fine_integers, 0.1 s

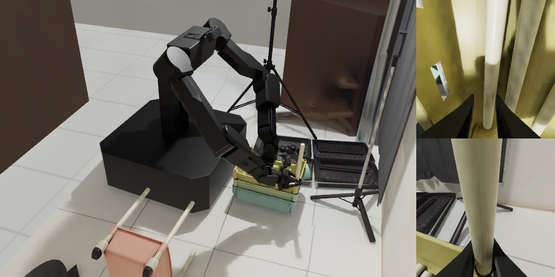R 674 -90 214, 90 37 -22, 38 -92 -1, 18. L 484 49 123, -9 3 -100, 3 -100 -3, 28. Base. Camera 889 -1524 1403, -35 75 -56, 91 42 0
67434,-8961,21444,-22302,-4320,-17848,1792,48380,4885,12307,-31115,-495,1391,2763,0,0,0

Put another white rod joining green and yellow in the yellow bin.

67390,-9527,21061,-22510,-4360,-17813,1942,48903,4684,15458,-31045,-772,1109,2824,0,0,4
